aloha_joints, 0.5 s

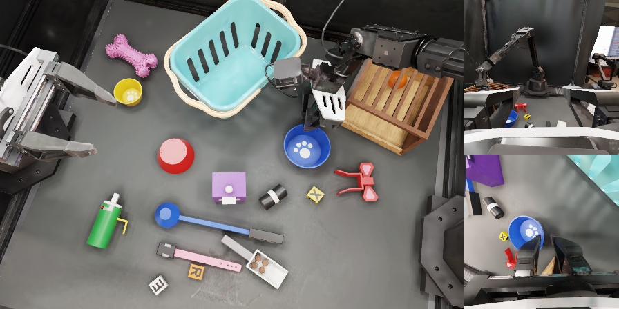R joints -38 20 16 25 60 -63, 182 -110 36, -33 20 -92, 93 22 -29, 28. L joints -1 -56 69 1 -13 -4, -2 173 307, -2 -100 1, -100 2 8, 70. Camera -115 -29 700, 28 8 -96, 24 -97 -1
[-0.012, -0.984, 1.206, 0.025, -0.220, -0.066, 0.99, -0.667, 0.357, 0.271, 0.431, 1.046, -1.099, 0.40]

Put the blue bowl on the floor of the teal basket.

[-0.012, -0.984, 1.206, 0.025, -0.220, -0.066, 0.99, -0.653, 0.359, 0.271, 0.430, 1.043, -1.102, 0.40]
